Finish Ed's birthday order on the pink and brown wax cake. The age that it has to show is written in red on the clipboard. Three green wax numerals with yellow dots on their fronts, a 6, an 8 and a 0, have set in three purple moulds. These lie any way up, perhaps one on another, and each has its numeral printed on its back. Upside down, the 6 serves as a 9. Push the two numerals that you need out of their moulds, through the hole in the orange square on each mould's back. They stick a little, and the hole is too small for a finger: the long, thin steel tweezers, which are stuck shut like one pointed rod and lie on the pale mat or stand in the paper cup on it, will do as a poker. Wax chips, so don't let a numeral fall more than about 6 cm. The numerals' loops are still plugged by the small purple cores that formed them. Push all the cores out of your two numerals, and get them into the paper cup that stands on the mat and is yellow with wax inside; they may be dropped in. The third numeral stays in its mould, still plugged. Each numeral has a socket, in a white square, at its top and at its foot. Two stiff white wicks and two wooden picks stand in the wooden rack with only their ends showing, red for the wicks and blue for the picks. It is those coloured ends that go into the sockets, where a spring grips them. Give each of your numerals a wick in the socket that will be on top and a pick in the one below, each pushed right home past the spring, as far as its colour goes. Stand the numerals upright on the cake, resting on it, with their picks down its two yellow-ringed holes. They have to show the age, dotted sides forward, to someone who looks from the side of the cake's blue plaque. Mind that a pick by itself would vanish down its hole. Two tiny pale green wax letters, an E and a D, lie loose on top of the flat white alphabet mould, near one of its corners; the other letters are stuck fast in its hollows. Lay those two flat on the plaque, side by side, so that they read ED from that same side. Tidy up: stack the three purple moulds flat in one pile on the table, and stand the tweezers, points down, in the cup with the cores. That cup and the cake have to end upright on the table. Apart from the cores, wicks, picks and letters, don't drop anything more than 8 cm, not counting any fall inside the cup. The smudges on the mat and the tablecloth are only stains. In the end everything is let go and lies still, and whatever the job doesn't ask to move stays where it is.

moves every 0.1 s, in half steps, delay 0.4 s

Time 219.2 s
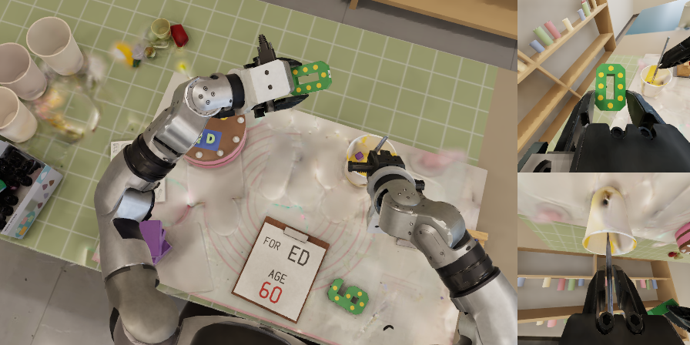C575 R542701311503572569400500505023e566664245 L512681335584542535521533408041e446679289

L497502502
R500492496 L497502502
R499484491 L497502502
R499460478
R498442469
R481422460496498514500
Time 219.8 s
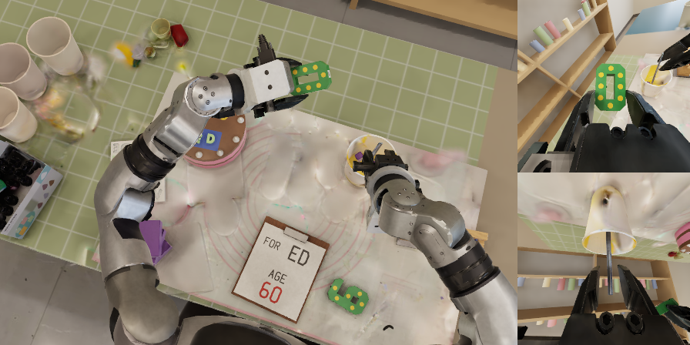C575 R542701311503572569400500505025e566663244 L512681335584542535521533408041e446679289

R464414458494498526500
R432424470490496554500
R409438483489496576500
R407446496489500589500
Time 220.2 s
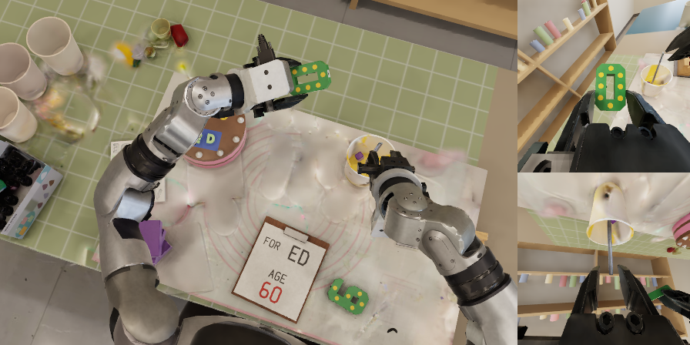C575 R541688307501571570400497505025e566659242 L512681335583542535522533408041e446679289

R412440500491504593500
R431440505489510592500
R444438507487512593500e504530502
R464442509486518591500e507534496
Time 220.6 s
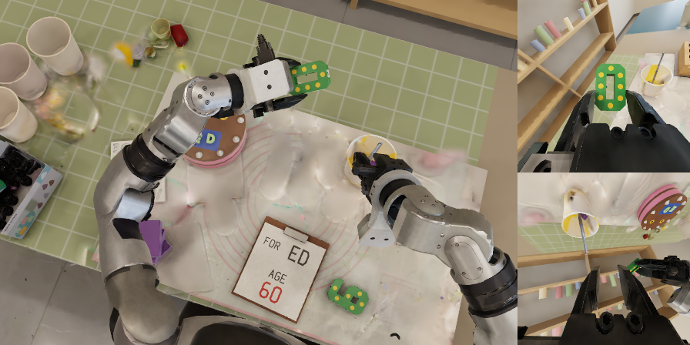C575 R527677304471569567410457505025e567656241 L511682335583543535522533408041e446679288

R478442510488522590500
R500444512488526588500
R515452514487528586500
R535464517485534582500
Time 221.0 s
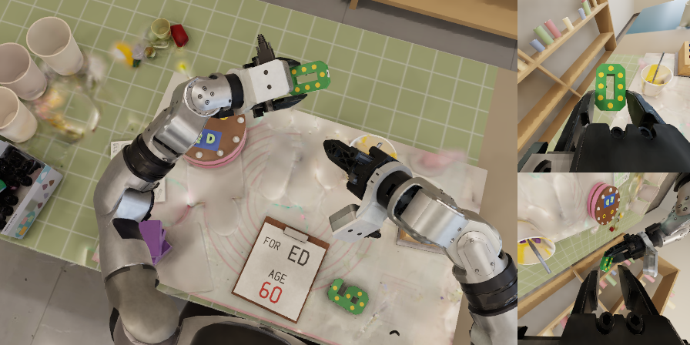C575 R517668305444550566445418516025e567660240 L511682335583543535522533408041e446679288

R547474517484536581500
R564492514482540580500
R573504511481542578500
R586522505480546577500
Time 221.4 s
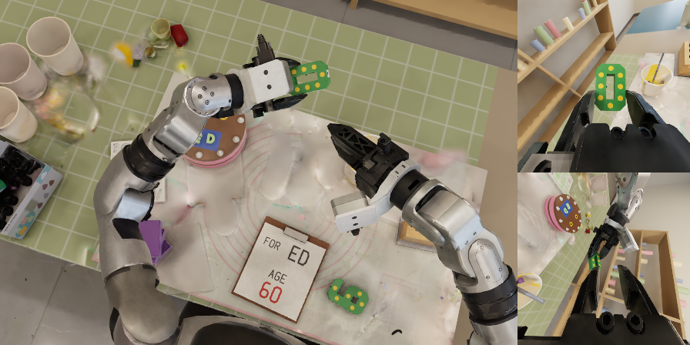C575 R519661307437528572489405528025e569664236 L511682335583543535522533408041e446679288

R592532500479548572500e505524449
R599552491478550570500e501524442
R600560481479550568500
R599574468478550561500
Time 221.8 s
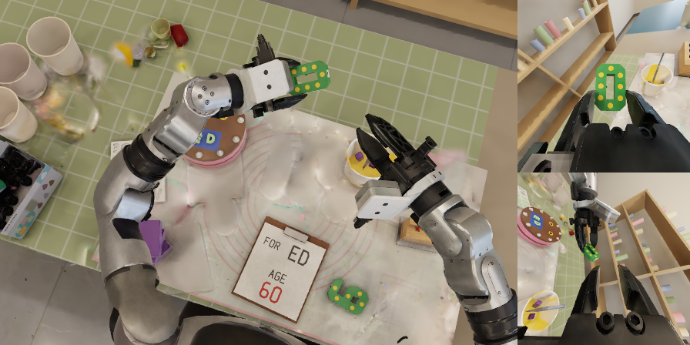C575 R532662310449511585541416535025e570668228 L511682335583543535522533408041e446679288

R595582461479550556500
R586586448479548551500
R580588439480546549500
R570586425479544544500
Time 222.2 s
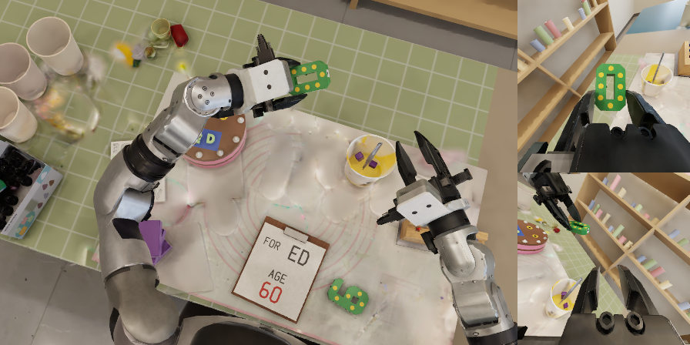C575 R552678306478512597583451525025e570671216 L511682335583543535522533408041e446679288

R561584418480544542500e480502442
R551580417482540536500e480504445
R546574420482536533500
R537562432485528525500
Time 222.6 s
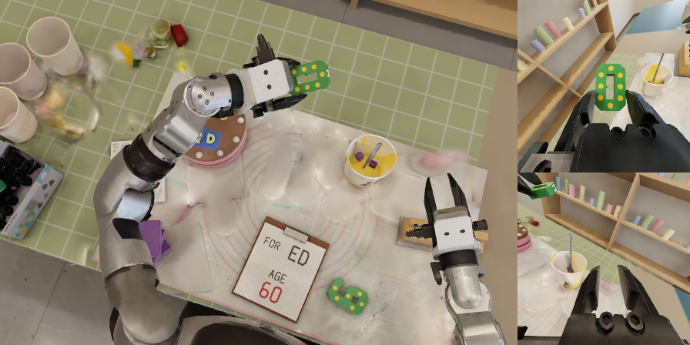C575 R565694296499523597597477507025e568671207 L511682335583543535522533408041e446679288

R533554441487524521500
R522536462492516514500
R513526471494512510500
R504516484496506505500
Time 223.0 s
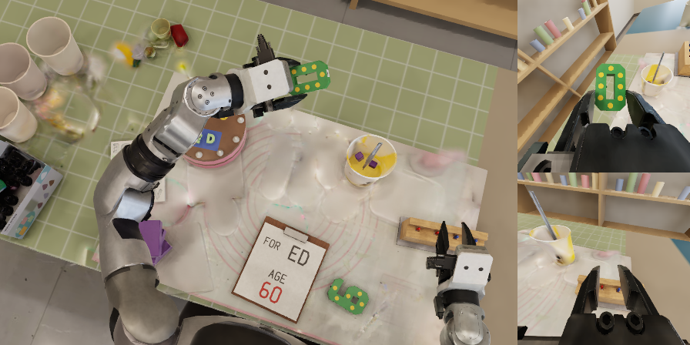C575 R575710280516538591599497484025e565672199 L511682335583543535522533408041e446679288

R502512487498504504500
R499510491
R499508491
R499508491
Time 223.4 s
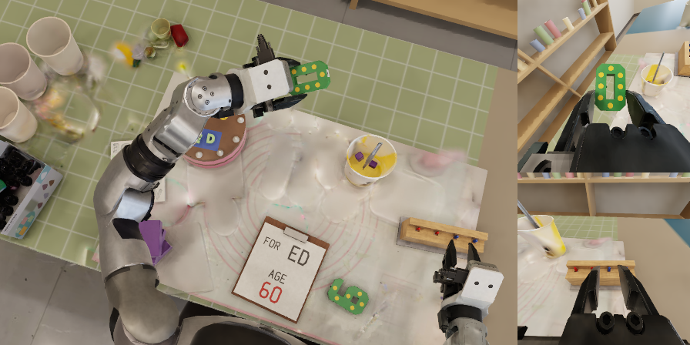C575 R577713277519540590598502479025e564672197 L511682335583543535522533408041e446679288

R499508491
R499510491
R499510491
R498510492
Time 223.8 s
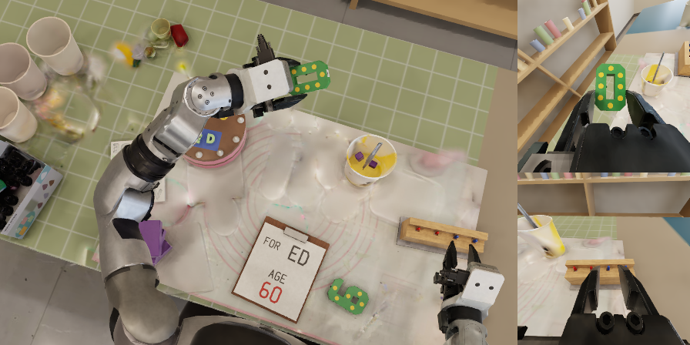C575 R578713277520540590597502478025e564672196 L511682335583543535522533408041e446679288

R498508492
R498508492
R498510492
R498510492
R498510492
R497510490
R497510490
R498508492
R497506495
R497506495
R497506495
R497508495
R497506495
R497506495
R497506495
R497504495
R497504495
R499516503498500501492
R502522511498498501492
R503530510496500500495
R504534502493500500500
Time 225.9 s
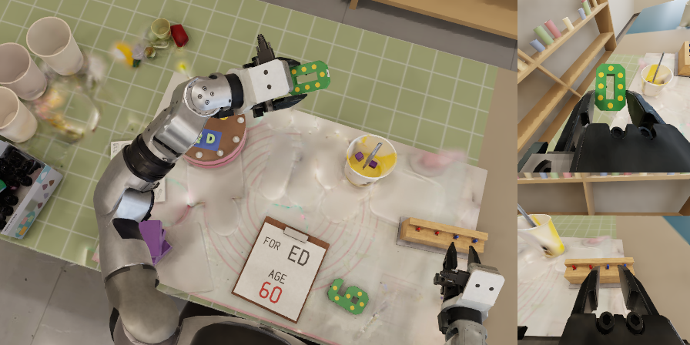C575 R578713276520541589597503477025e564673197 L511682335583543535522533408041e446679288

R501530502
R501524502
R501520502
R501516506
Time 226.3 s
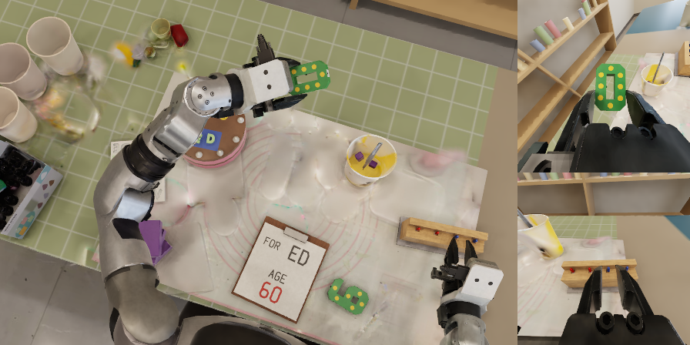C575 R578716279519540590597504478019e564676198 L511682335583543535522533408041e446679288

R502516508
R499514503
R498512497
R497510495
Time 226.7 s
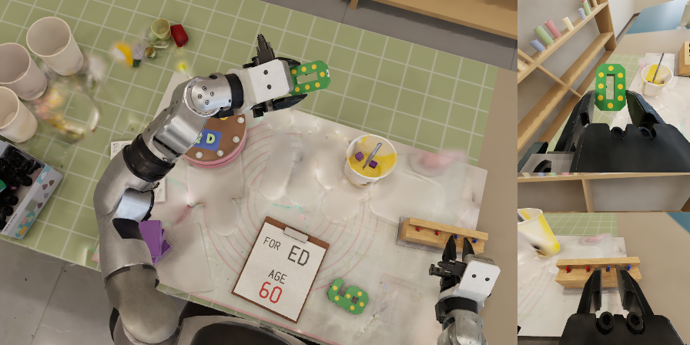C575 R579718281520540589597503477019e564679199 L511682335583543535522533408041e446679288

R498506497
R498504497
R498504497
R498504497
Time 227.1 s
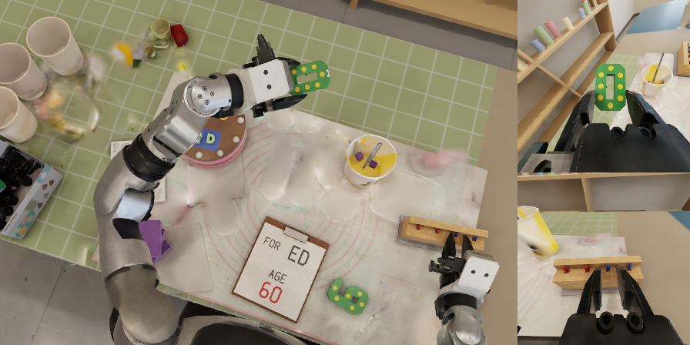C575 R579719282520541589597503477019e564680200 L511682335583543535522533408041e446679288

R498504497
R498504497
R498504497
R498504497
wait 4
R500500500500500500482
R500500500500500500482
